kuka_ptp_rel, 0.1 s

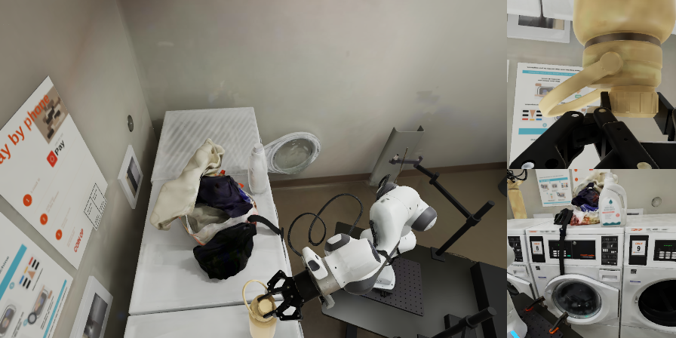R joints -69 2 125 -93 -36 149 38, 446 576 340, 72 53 -44, -60 80 -1, 42. Camera 394 829 1170, 22 -66 -72, -95 -32 0

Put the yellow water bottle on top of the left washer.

PTP_REL {A1 -0.02, A2 0.06, A3 -0.06, A4 -0.91, A5 -1.01, A6 0.72, A7 1.09}
GRIP(3.0)
